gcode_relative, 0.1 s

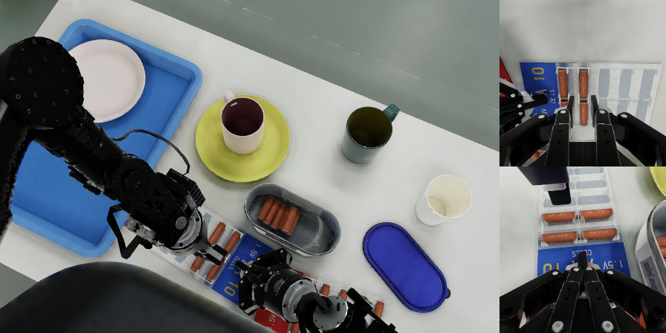R 240 51 18, 15 69 -71, 98 -21 0, 0. L 231 131 62, 1 -10 -99, 13 99 -10, 23. Camera 112 -23 1000, 30 14 -95, 42 -91 0

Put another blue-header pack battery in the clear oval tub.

T1 G91 G1 X0.0 Y0.0 Z0.0 A0.0 B0.0 C0.0 S0.4
T2 G91 G1 X-2.3 Y0.1 Z-10.2 A0.1 B0.2 C0.1 S24.1
